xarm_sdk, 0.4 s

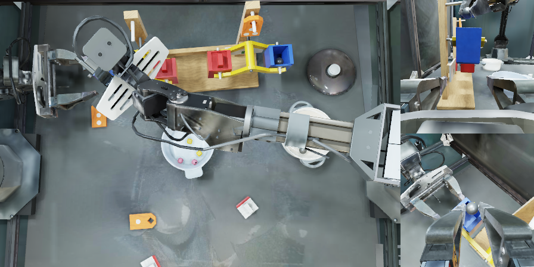R 207 174 223, 54 66 -52, 78 -62 1, 17. L 201 231 114, 10 -99 5, -100 -9 3, 59. Camera -2 -9 857, 12 1 -99, 1 -100 -1
right.set_servo_cartesian([206.6, 173.5, 223.2, 178.5, -58.6, 52.9])
right.set_gripper_position(245)
left.set_servo_cartesian([201.2, 231.0, 114.1, 30.1, -86.8, 65.4])
left.set_gripper_position(843)

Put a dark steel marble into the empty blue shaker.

right.set_servo_cartesian([201.1, 175.7, 230.9, 180.3, -59.9, 51.9])
right.set_gripper_position(0)
left.set_servo_cartesian([201.4, 230.9, 114.1, 27.1, -86.9, 68.4])
left.set_gripper_position(847)
